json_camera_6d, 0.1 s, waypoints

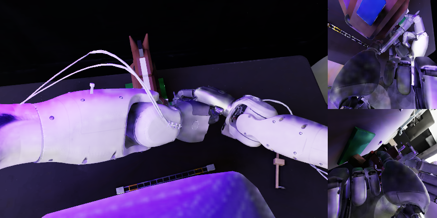R 38 8 771, -80 38 46, 18 89 -42, 25, tips -48 -75 194, -45 -110 198, -27 -77 97, -7 -80 92, 12 -87 82. L 50 45 692, -8 0 100, 98 -20 8, 23, tips -46 75 188, -44 111 193, -27 81 96, -7 82 90, 12 88 79. Camera 798, 0 -42 -91
{"right": {"position": [0.038, 0.008, 0.771], "rotation": [0.567, 0.256, 0.783, 0.178, 0.890, -0.420], "gripper": 0.025, "thumb": [-0.048, -0.075, 0.194], "index": [-0.045, -0.110, 0.198], "middle": [-0.027, -0.077, 0.097], "ring": [-0.007, -0.080, 0.092], "little": [0.012, -0.087, 0.082]}, "left": {"position": [0.050, 0.045, 0.692], "rotation": [-0.194, -0.981, -0.018, 0.978, -0.195, 0.080], "gripper": 0.023, "thumb": [-0.046, 0.075, 0.188], "index": [-0.044, 0.111, 0.193], "middle": [-0.027, 0.081, 0.096], "ring": [-0.007, 0.082, 0.090], "little": [0.012, 0.088, 0.079]}}

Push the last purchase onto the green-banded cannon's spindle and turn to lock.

{"right": {"position": [0.038, 0.008, 0.771], "rotation": [0.564, 0.262, 0.783, 0.175, 0.888, -0.424], "gripper": 0.027, "thumb": [-0.047, -0.076, 0.194], "index": [-0.044, -0.109, 0.198], "middle": [-0.027, -0.077, 0.097], "ring": [-0.007, -0.080, 0.092], "little": [0.012, -0.087, 0.082]}, "left": {"position": [0.050, 0.044, 0.686], "rotation": [-0.181, -0.983, -0.017, 0.980, -0.182, 0.085], "gripper": 0.026, "thumb": [-0.046, 0.076, 0.188], "index": [-0.044, 0.111, 0.193], "middle": [-0.027, 0.081, 0.096], "ring": [-0.007, 0.082, 0.090], "little": [0.012, 0.088, 0.079]}}
